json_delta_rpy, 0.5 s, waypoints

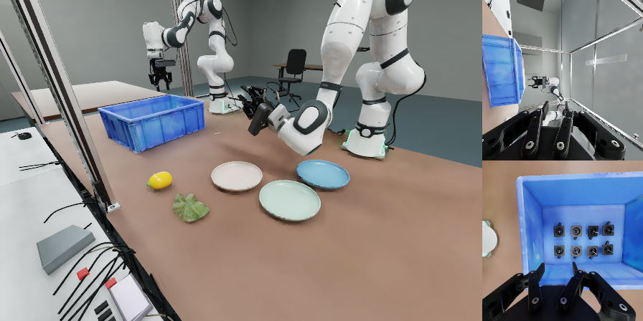R 413 -559 229, 1 4 -100, 100 8 1, 67. L 453 133 311, 1 -91 42, -1 42 91, 40. Camera 1082 696 479, -64 -59 -49, -67 74 0

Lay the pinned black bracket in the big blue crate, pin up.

{"right": {"position": {"x": -1.6, "y": -8.8, "z": 62.0}, "rotation": {"roll": -2.4, "pitch": 0.5, "yaw": -0.4}}, "left": {"position": {"x": -0.2, "y": 0.0, "z": 0.0}}}
